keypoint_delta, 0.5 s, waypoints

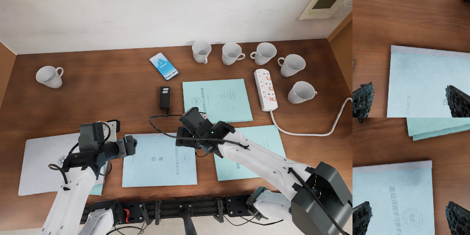R 48 712 184, -23 95 22, 96 25 -7, 84. L -202 711 164, 22 88 41, 96 -28 8, 84. Camera 789, -1 93 36, 100 1 0

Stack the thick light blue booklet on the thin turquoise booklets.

R493534500505502499496499499 L506534499503499502494500500
